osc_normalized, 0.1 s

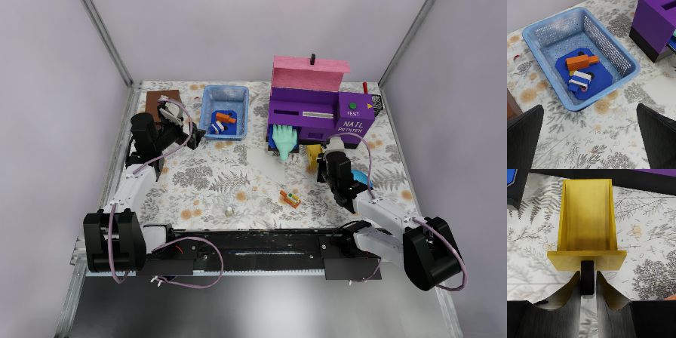R 277 -228 74, 84 6 -54, 8 -100 2, 12. L 360 224 211, 81 -55 -21, -56 -83 0, 92. Camera -193 41 940, 47 -2 -88, -1 -100 2

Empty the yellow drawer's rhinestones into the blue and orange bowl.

[-0.017, 0.000, -0.022, -0.011, 0.033, 0.009, 1.00, 0.000, 0.000, 0.000, 0.000, 0.000, 0.000, -1.00]
